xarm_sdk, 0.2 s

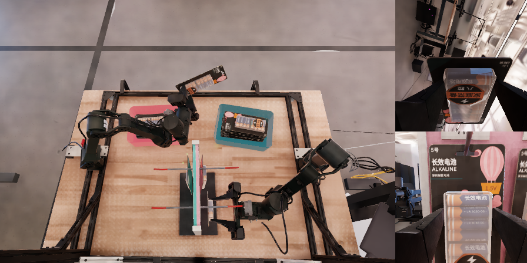R -214 -47 221, -2 98 20, 100 2 1, 56. L 235 55 229, 99 -9 7, -4 33 94, 56. Camera -312 -7 1026, 42 2 -91, 1 -100 -1
right.set_servo_cartesian([-213.5, -46.6, 220.7, 3.1, -78.6, -92.0])
right.set_gripper_position(592)
left.set_servo_cartesian([235.1, 55.2, 228.6, 85.7, 18.9, 83.5])
left.set_gripper_position(592)

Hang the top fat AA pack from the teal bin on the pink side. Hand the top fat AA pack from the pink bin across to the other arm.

right.set_servo_cartesian([-214.8, -33.3, 220.1, 3.4, -77.1, -92.3])
right.set_gripper_position(226)
left.set_servo_cartesian([235.1, 55.4, 228.4, 85.7, 18.9, 83.5])
left.set_gripper_position(158)
